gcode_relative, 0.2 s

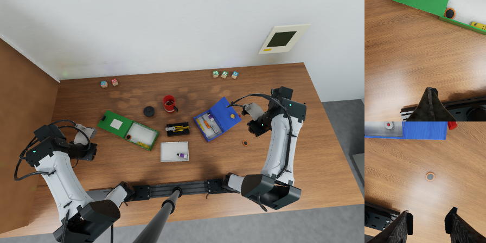R 239 -364 237, 7 -5 -100, 44 -90 8, 44. L 201 362 214, 20 -4 -98, -20 -98 0, 0. Camera 55 -27 896, 34 -2 -94, -8 -100 -1

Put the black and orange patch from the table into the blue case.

T1 G91 G1 X-8.6 Y-15.8 Z-17.9 A0.4 B1.5 C0.8 S45.0
